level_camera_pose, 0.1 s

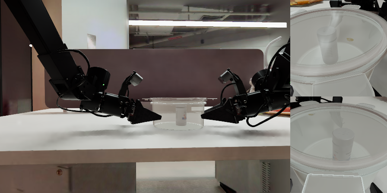R 171 58 508, -92 26 30, 31 2 95, 88. L 19 59 519, 95 26 18, 19 0 -98, 88. Camera 95, 0 1 100, 100 1 0
R543514377408526530531502595088 L505515380595526518519500402088

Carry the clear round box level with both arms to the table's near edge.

R541515378409527530532501595088 L507515380594527520520499402088
